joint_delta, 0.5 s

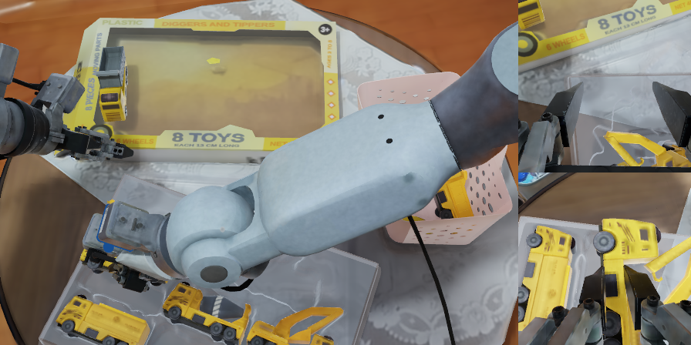R joints 33 78 -88 99 108 -26 29, 480 163 105, 38 43 -82, 86 -49 15, 16. L joints -53 -58 118 -74 -115 27 32, 620 125 173, 21 -54 -82, -65 -70 30, 59. Camera 99 71 931, 48 -15 -86, -30 -95 0

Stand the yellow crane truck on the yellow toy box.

R557438407603263558459484 L482513530504557489635501
